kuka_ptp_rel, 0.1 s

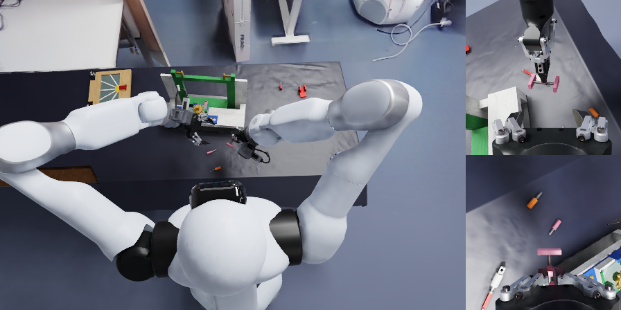R joints 78 68 -124 126 30 -8 -15, 402 -52 146, 31 33 -89, 45 78 44, 9. L joints 106 54 -61 -111 -61 -2 32, 412 34 199, 3 -55 -84, -91 33 -25, 74. Camera -28 -21 1167, 34 -2 -94, -9 -100 -1

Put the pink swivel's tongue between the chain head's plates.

R: PTP_REL {A1 0.11, A2 0.55, A3 0.25, A4 0.16, A5 -1.43, A6 -0.05, A7 0.52}
R: GRIP(0.0)
L: GRIP(75.5)
